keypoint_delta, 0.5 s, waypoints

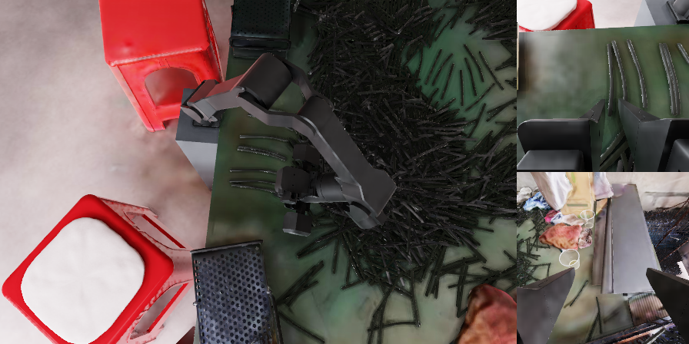R 169 480 -350, 75 66 -8, -10 -1 -99, 86. L 47 726 151, -63 77 11, 16 -2 99, 16. Camera 747, 0 97 26, 100 0 0

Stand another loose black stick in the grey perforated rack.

R500500500 L500510500500499500500499500
